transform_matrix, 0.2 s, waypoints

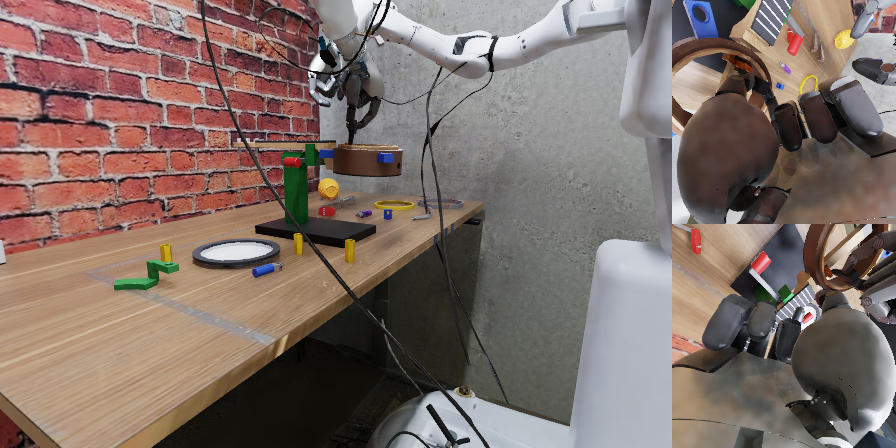R 570 -29 339, -50 5 -86, -83 -33 46, 23, tips -63 -146 228, -60 -176 227, -30 -140 134, -6 -137 139, 10 -146 127. L 481 25 270, 50 0 -86, -1 -100 0, 11, tips -54 160 214, -54 180 216, -28 153 120, -7 157 116, 12 161 110. Camera 28 820 242, 52 -83 -22, -85 -53 0
right matrix: 0.259 -0.826 -0.501 0.570 -0.944 -0.325 0.048 -0.029 -0.202 0.461 -0.864 0.339; gripper: 0.023; thumb: -0.063 -0.146 0.228; index: -0.060 -0.176 0.227; middle: -0.030 -0.140 0.134; ring: -0.006 -0.137 0.139; little: 0.010 -0.146 0.127
left matrix: 0.865 -0.009 0.502 0.481 -0.008 -1.000 -0.004 0.025 0.502 0.000 -0.865 0.270; gripper: 0.011; thumb: -0.054 0.160 0.214; index: -0.054 0.180 0.216; middle: -0.028 0.153 0.120; ring: -0.007 0.157 0.116; little: 0.012 0.161 0.110

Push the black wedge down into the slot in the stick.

right matrix: 0.258 -0.826 -0.501 0.570 -0.945 -0.325 0.049 -0.029 -0.203 0.461 -0.864 0.339; gripper: 0.026; thumb: -0.063 -0.147 0.228
left matrix: 0.867 -0.006 0.499 0.481 -0.005 -1.000 -0.004 0.025 0.499 0.001 -0.867 0.267; gripper: 0.000
